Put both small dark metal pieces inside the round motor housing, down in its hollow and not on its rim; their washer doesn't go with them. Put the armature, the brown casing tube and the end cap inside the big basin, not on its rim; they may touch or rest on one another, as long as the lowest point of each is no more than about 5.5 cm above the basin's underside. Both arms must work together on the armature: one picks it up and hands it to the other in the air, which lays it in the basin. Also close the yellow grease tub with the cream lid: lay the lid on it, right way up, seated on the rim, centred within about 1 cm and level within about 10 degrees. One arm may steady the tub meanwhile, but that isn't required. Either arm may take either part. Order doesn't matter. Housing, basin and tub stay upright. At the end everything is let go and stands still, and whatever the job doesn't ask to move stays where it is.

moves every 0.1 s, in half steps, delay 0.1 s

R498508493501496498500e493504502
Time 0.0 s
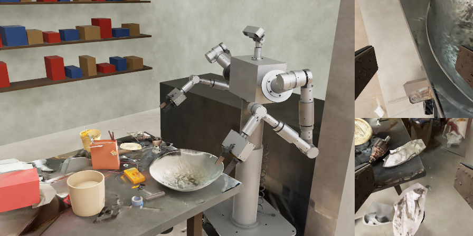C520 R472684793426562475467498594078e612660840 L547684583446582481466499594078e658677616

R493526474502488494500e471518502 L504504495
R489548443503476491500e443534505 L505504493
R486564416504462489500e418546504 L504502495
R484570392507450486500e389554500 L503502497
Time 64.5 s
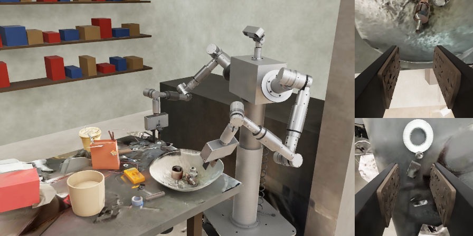C520 R465722747500600499416500446029e515668819 L532681585470586540582502558032e624669578

R500508500
R500504500
R500502500500500500480
R500502500500500500480
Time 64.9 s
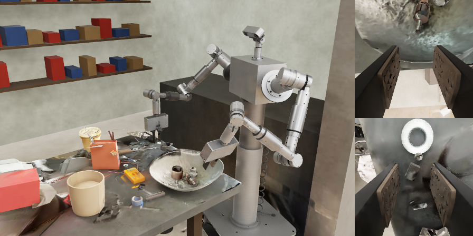C520 R465723747500600499416500446016e515668819 L532681585470586540582502558032e624669578

R500500500500500500493
hold
hold
hold
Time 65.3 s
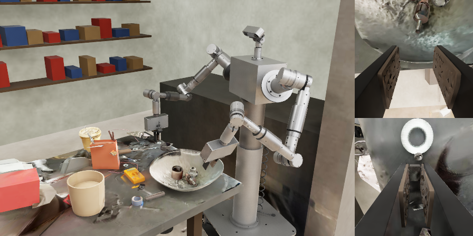C520 R465723747500600499416500446010e515668819 L532681585470586540582502558032e624669578

R500488500
R499476502
R500472500
R500478500
R498478499
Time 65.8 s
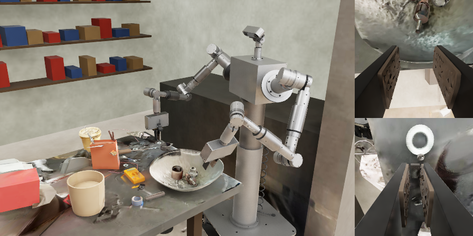C520 R466719747500600500416500445010e514667819 L532681585470586540582502558032e624669578

R498474499
R498470499
R500478500
R500490500
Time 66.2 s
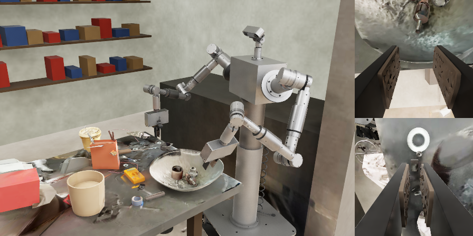C520 R466714747500600500416500445009e513667818 L532681585470586540582502558032e624669578

hold
hold
hold
R497510503500500500511
R496522505500500500511
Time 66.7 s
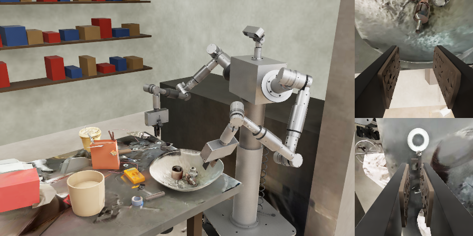C520 R465714747500600500416500445017e513667818 L532681585470586540582502558032e624669578

R499518504
R499518504
R499524504
R501516503
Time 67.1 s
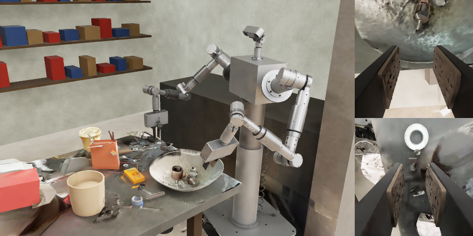C520 R465718747500600499416500446020e514667819 L532681585470586540582502558032e624669578

R501516503
R500524500
R500516500
R500510500
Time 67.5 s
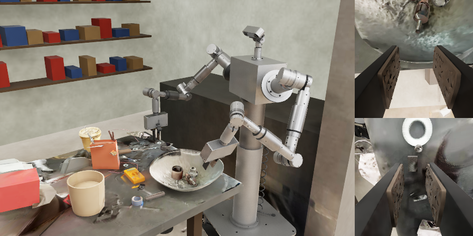C520 R464722748500600500416500446020e515667820 L532681585470586540582502558032e624669578

R500510500
R500508500
R500504500
R500502500502500501487
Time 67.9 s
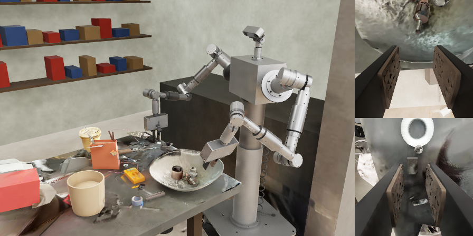C520 R464723748500600499416500446020e515668820 L532681585470586540582502558032e624669578

R500502500500498500487
hold
hold
hold
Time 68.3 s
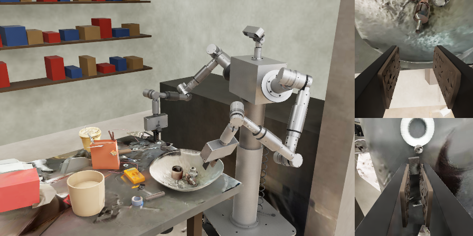C520 R464723748500600500416500446009e515668820 L532681585470586540582502558032e624669578

hold
R500488500
R500476500
R500472500
R500478500
R498478499
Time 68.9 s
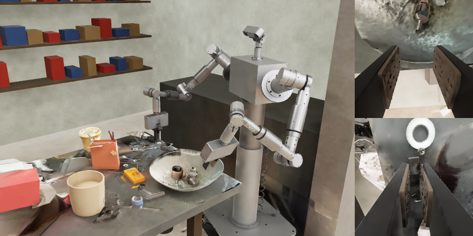C520 R465719748500600500417500445009e514667820 L532681585470586540582502558032e624669578

R498474499
R498472499
R500478500
R500490500
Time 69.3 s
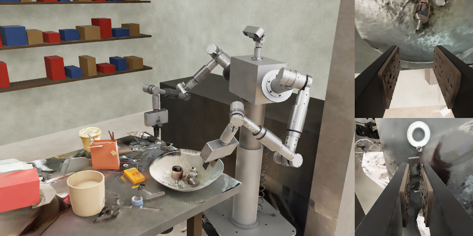C520 R465714748500600500417500445009e513666819 L532681585470586540582502558032e624669578

hold
hold
hold
R505498485500504500500e500502487
R519494447500514500500e501504456
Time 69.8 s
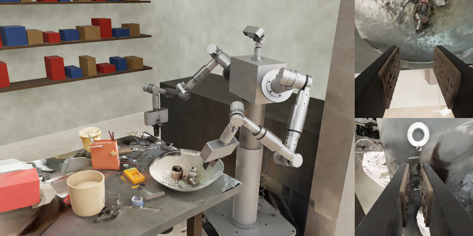C520 R464713747500600500416500446009e513666816 L532681585470586540582502558032e624669578

R539488406500522500500e505506421
R557482378500524500500e512504398
R566476373500524500500e516498393
R561476392500520500500e516496410
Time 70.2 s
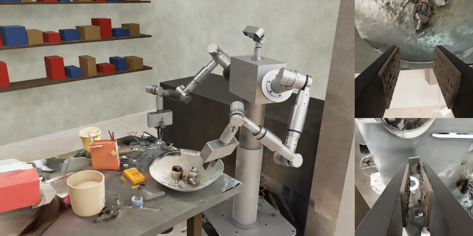C520 R475710725500600500407500463008e514667801 L532681585470586540582502558032e624669578

R540482432499512502500e513496441
R517492472e506498477
R505498493
hold
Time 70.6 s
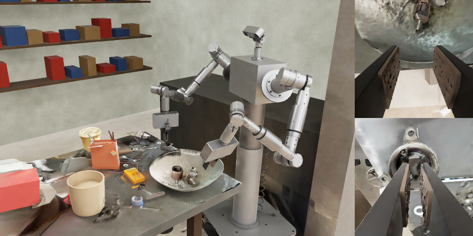C520 R480707715500600499405499468008e516666792 L532681585470586540582502558032e624669578

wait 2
R500512500
R502520501
R501524503
R501524503
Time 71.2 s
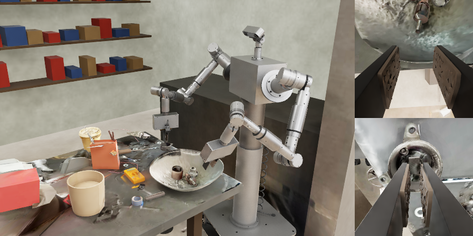C520 R480710716500600499405499468008e517667792 L532681585470586540582502558032e624669578

R501526503
R499526502
R500522500
R500522500
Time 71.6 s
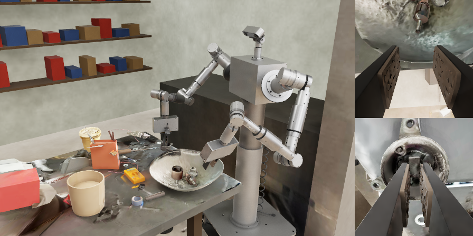C520 R480716716499600500405499469008e518668794 L532681585470586540582502558032e624669578

R500518500
R500514500
R500508500
R500504500
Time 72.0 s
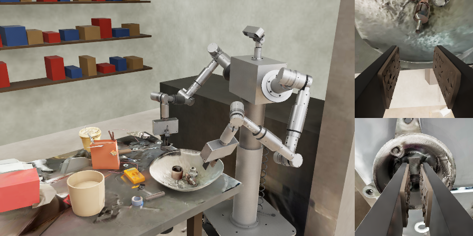C520 R480718716499600500405499469008e519668794 L532681585470586540582502558032e624669578

R500502500500500500508
R500500500500500500508
R500500500
hold
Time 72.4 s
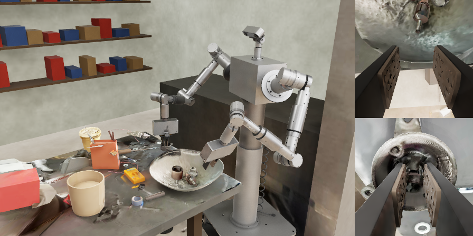C520 R480719717499600500405499469016e519669794 L532681585470586540582502558032e624669578

hold
hold
R500488500
R500476500
R498472499
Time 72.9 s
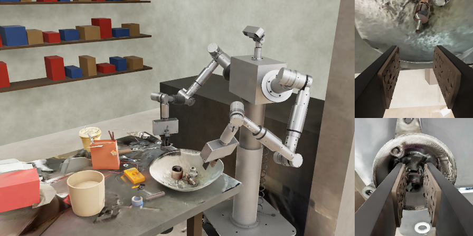C520 R480717717499600500405499468016e519668794 L532681585470586540582502558032e624669578

R498480499
R500480500
R500474500
R498470499
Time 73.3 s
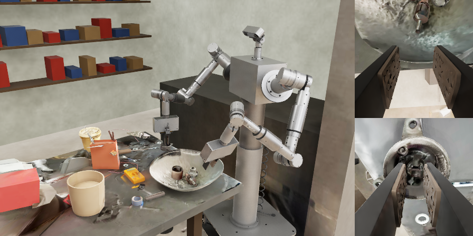C520 R481713716499600500405499468016e518668793 L532681585470586540582502558032e624669578

R498480499
R500492500
hold
hold
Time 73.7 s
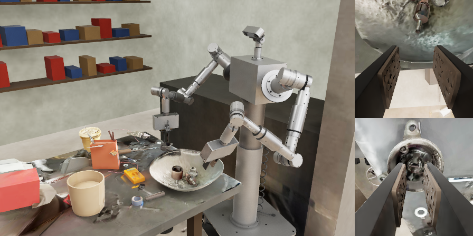C520 R480710716499600500405499468016e517667793 L532681585470586540582502558032e624669578

hold
R504490506e499500504
R520460522499500497500e498502512
R539432544e498504523
R550416561e499506532
R555418571e498506533
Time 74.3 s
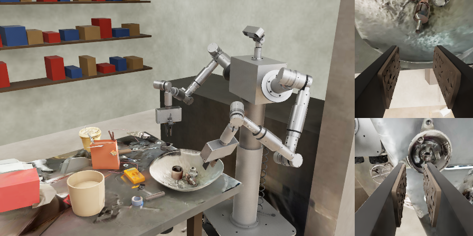C520 R488696724500600499405500468016e516667796 L532681585470586540582502558032e624669578

R546432566e500504530
R530458547501500503500e499502519
R512484519e500500506
R503498503
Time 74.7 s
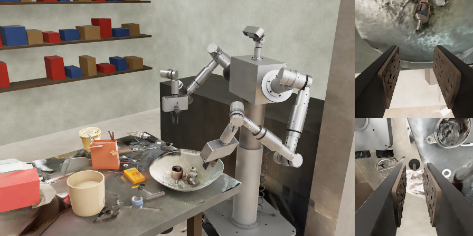C520 R495687734499600500405499468016e516668800 L532681585470586540582502558032e624669578

hold
hold
hold
hold
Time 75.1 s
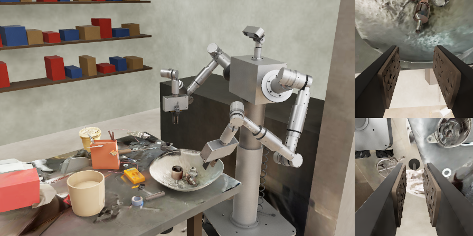C520 R495687734499600500405499468016e516668801 L532681585470586540582502558032e624669578

hold
hold
hold
hold
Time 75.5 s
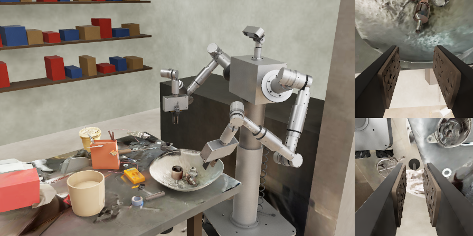C520 R495687734499600500405499468016e516668801 L532681585470586540582502558032e624669578

hold
hold
hold
hold
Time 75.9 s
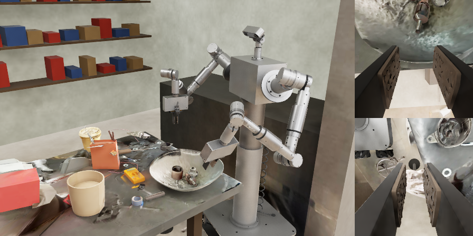C520 R495687734499600500405499468016e516668801 L532681585470586540582502558032e624669578

done
